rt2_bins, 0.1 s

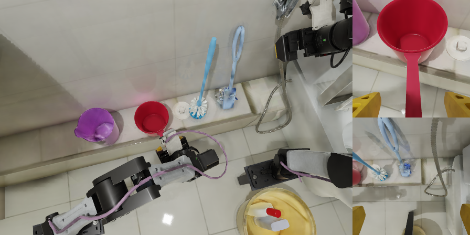R 273 -394 554, 46 1 -89, -2 -100 -2, 94. L 193 -22 185, 71 20 -68, 25 -97 -2, 61. Camera 4 2 1078, 30 -8 -95, -26 -97 0

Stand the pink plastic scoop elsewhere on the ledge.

0 128 128 128 128 128 128 0 128 128 120 128 128 128 92
